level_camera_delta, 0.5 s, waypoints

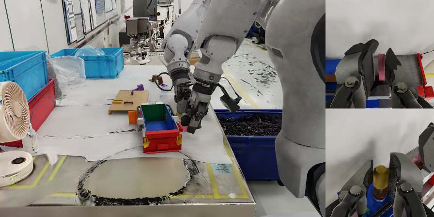R 74 362 844, 12 72 -68, 15 -69 -70, 16. L 82 363 739, -24 97 -8, 17 -4 -98, 7. Camera 400, 0 38 93, 100 0 0

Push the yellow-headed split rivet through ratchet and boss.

R486500498500500500484 L500500500500500500493
